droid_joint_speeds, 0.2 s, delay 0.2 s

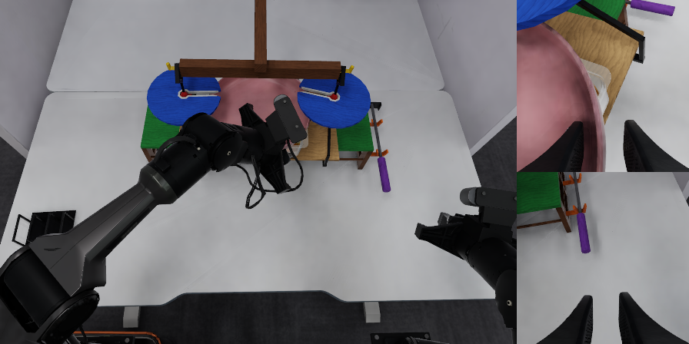R joints -9 42 -43 1 52 0, 216 -340 260, 67 -9 -74, -16 -99 -3, 18. L joints -41 105 -98 -8 49 31, 353 -53 269, 40 -50 -77, -90 -39 -21, 25. Camera 13 6 849, 45 -2 -89, -1 -100 2

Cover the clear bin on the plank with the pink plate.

[0.00, 0.00, 0.00, 0.00, 0.00, 0.00, 0.82, 0.00, -0.08, -0.24, 0.03, 0.32, -0.04, 0.74]
